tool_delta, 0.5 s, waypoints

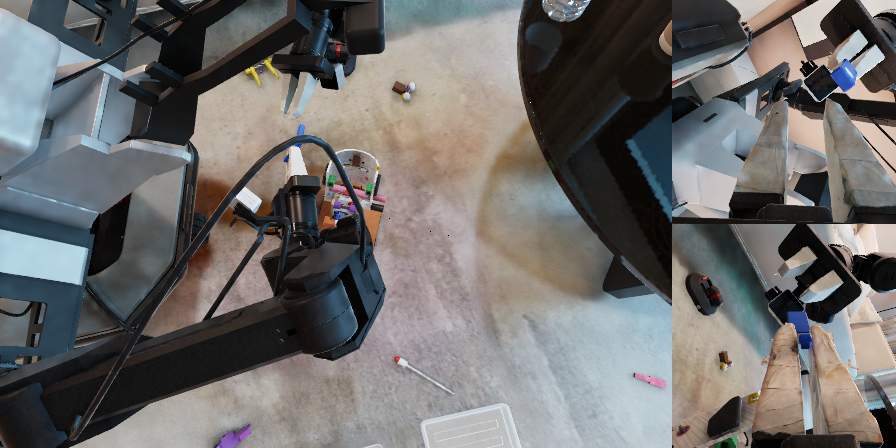R -70 671 357, -12 1 99, 33 -94 5, 5. L -77 669 450, -29 29 -91, 82 -42 -39, 24. Camera 987, 0 94 33, 100 0 0

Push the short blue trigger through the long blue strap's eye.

R498500499500500500495 L510524485489487423499
